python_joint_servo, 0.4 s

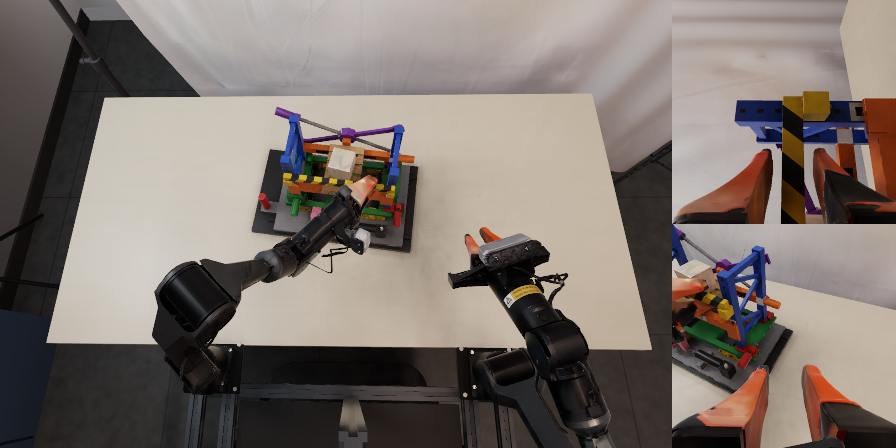R joints 19 35 -35 -1 36 2, 218 -229 290, 83 23 -50, 29 -96 4, 26. L joints -35 110 -45 2 -60 86, 356 -45 211, 71 -71 0, -1 -2 -100, 26. Camera 2 -3 980, 33 3 -94, 2 -100 -3
right.servo_j([0.324, 0.604, -0.616, -0.025, 0.625, 0.033])
right.gripper.move(0.026)
left.servo_j([-0.613, 1.927, -0.779, 0.041, -1.040, 1.499])
left.gripper.move(0.026)

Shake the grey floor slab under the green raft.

left.servo_j([-0.606, 1.872, -0.692, 0.049, -1.075, 1.497])
left.gripper.move(0.027)
